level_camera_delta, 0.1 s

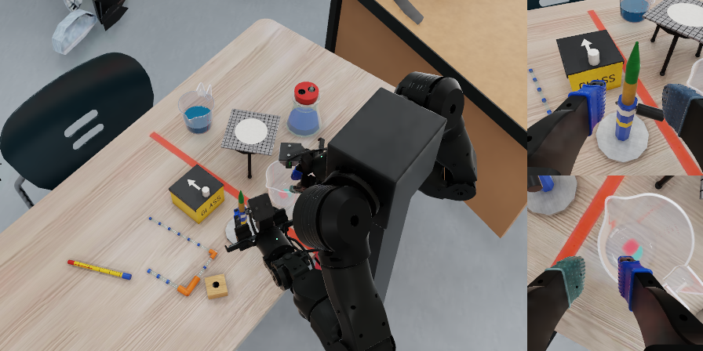R 77 1077 710, -53 84 15, 14 -10 99, 25. L -25 1039 618, -40 34 85, 90 -1 43, 42. Camera 1206, 1 83 56, 100 -1 0

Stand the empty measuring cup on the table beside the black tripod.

R502503497500500499501 L500500500500500500501
